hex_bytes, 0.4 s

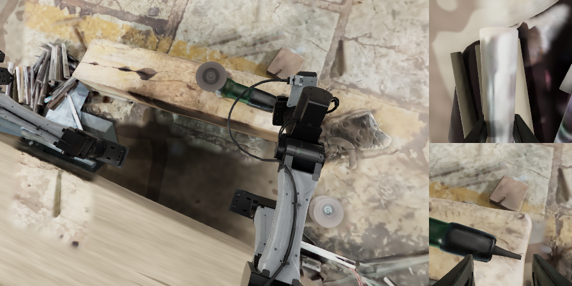R 135 663 195, 6 72 69, 100 0 -8, 45. L -976 929 400, -19 94 29, 98 20 0, 20. Camera 872, -10 99 12, 99 10 0

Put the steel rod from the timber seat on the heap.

8008008008008008008E37BB8278DB800800800FFF
